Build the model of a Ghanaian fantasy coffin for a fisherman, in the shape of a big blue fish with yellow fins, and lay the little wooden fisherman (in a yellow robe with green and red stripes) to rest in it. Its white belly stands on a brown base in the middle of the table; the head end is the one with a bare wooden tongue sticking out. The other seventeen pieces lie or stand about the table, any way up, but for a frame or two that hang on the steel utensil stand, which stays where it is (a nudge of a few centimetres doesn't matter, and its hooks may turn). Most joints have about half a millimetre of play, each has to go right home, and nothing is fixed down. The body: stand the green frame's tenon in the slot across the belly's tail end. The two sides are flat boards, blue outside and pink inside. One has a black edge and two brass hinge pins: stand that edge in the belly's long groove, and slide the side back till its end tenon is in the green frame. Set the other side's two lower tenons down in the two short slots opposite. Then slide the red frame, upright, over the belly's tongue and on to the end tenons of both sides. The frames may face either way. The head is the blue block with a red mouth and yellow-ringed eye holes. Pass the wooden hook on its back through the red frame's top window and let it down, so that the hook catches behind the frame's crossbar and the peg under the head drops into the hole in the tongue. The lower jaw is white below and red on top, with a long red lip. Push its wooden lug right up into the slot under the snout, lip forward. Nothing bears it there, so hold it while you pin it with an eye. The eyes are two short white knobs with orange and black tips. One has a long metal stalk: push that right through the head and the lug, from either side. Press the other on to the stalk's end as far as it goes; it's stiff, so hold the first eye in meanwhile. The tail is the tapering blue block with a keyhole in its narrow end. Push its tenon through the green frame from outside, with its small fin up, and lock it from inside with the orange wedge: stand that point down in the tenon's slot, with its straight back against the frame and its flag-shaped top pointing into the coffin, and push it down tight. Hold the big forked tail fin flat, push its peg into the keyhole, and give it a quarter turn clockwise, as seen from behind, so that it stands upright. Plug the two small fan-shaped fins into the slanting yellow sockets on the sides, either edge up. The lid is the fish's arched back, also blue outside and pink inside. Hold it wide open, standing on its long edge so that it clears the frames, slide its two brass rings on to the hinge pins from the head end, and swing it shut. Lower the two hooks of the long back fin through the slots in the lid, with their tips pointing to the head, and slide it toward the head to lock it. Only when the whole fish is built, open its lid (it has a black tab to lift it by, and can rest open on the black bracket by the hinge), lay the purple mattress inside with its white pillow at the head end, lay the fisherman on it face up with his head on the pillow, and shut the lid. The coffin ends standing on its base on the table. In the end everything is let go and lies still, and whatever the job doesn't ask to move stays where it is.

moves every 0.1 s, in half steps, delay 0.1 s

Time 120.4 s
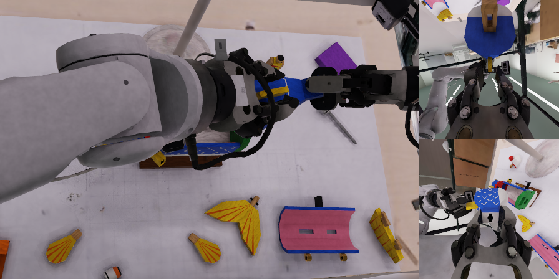C568 R571639313410543511544585528037e657615234 L560629307582548531475482595021e440591246

L513508505
L511508505
L505506503500500500478
L502502500500500500479
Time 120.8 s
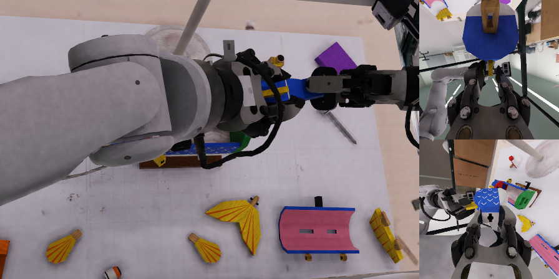C568 R571639313410543511544585528037e657615234 L562630308582548531475483595016e442592247

L500500500500500500490
L500500500500500500494
L500500500500500500494
L500500500500500500494
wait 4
R500500498500500500515
R500500498500500500515
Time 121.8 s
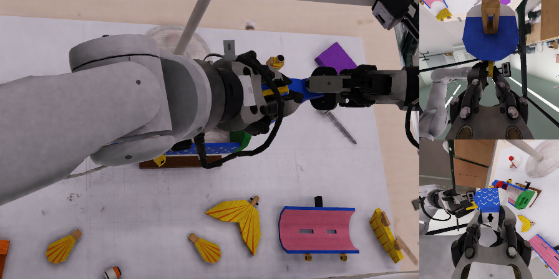C568 R571639313410543511544585528037e657615234 L562631308582548531475483595007e442592247

R500500500500500498512
hold
hold
hold
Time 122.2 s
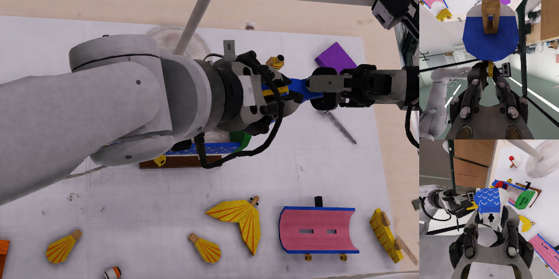C568 R571639313411543511545585528050e658615234 L562631308582548531475483595007e442592247

hold
R515496499
R525490497
R531486497
R532486495
R534486495
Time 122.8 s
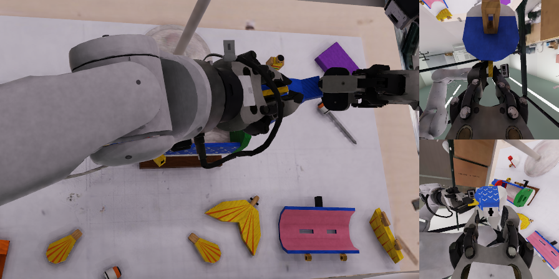C568 R576636313411544511545585528050e660613233 L562631308582548531475483595007e442592248

R533486497
R539496492498502500539e532472486 L523490507494500509494
R546504488496504499539e535466481 L548480513488498518494
R549528480493506496527 L566490519490500516494
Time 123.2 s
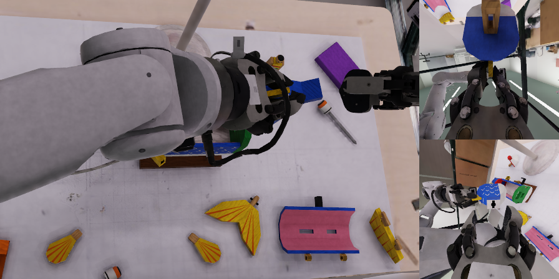C568 R583634311411543511545585527072e664610230 L565631308579554529475485596007e445593251

R546544475492506498508 L566514519492502517494
R541548474490506498500 L558530517490502516494
R534556477490506498500 L553536512491502512494
R524564477492506498500 L546544512493502513494
